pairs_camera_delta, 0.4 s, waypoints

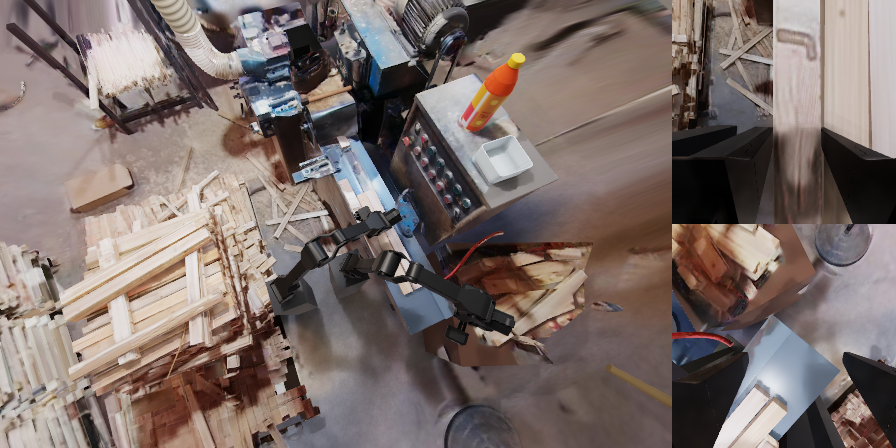R 422 315 916, 21 42 89, -45 84 -29, 86. L 127 9 1170, -12 -4 99, 92 -39 9, 38. Camera 1140, 1 -32 -95

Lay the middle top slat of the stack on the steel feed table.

R: position x=+0 y=+0 z=+0 | L: position x=+6 y=-1 z=+4 rotation rx=+0.2 ry=-0.1 rz=-0.2 grip=-37
